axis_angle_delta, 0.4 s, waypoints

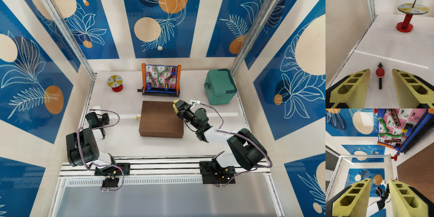R 321 -65 211, 74 67 -2, -1 -1 -100, 34. L 334 416 58, 80 22 -55, 26 -96 -1, 44. Camera -146 7 973, 50 0 -87, -2 -100 -1

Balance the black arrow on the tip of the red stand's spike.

right position: 0.0 0.0 0.0; rotation: 0.55 -0.77 0.34 0.1; gripper: 3.4
left position: 1.2 0.6 -0.8; rotation: 0.39 -0.92 0.00 1.2; gripper: 4.6
